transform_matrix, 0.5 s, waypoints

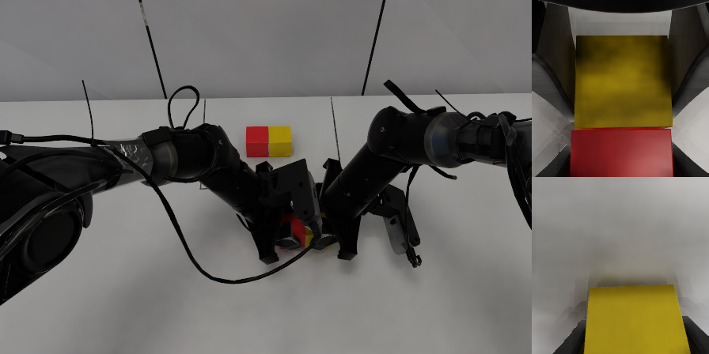R 371 -73 19, -2 39 -92, -100 -3 1, 40. L 371 -32 23, 1 -53 -85, -100 -2 0, 40. Camera 7 5 623, 62 0 -79, -1 -100 -1
right matrix: 0.021 -1.000 -0.019 0.371 -0.921 -0.026 0.390 -0.073 -0.390 0.010 -0.921 0.019; gripper: 0.040
left matrix: 0.022 -1.000 0.010 0.371 -0.849 -0.024 -0.527 -0.032 0.527 0.003 -0.850 0.023; gripper: 0.040

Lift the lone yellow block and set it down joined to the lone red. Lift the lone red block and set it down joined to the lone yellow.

right matrix: 0.018 -1.000 -0.015 0.371 -0.924 -0.023 0.383 -0.074 -0.383 0.007 -0.924 0.018; gripper: 0.058
left matrix: 0.015 -1.000 0.007 0.371 -0.844 -0.016 -0.536 -0.033 0.536 0.003 -0.844 0.022; gripper: 0.058
